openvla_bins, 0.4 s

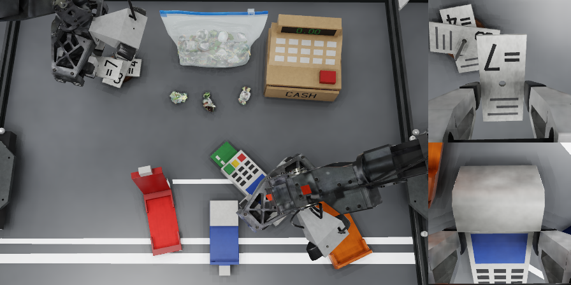R 99 100 814, -14 15 98, -72 66 -21, 55. L -219 -146 784, 0 28 96, -21 94 -28, 39. Camera 826, -1 -28 -96

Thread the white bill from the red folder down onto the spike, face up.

128 128 128 128 128 128 56 128 130 137 128 127 124 0
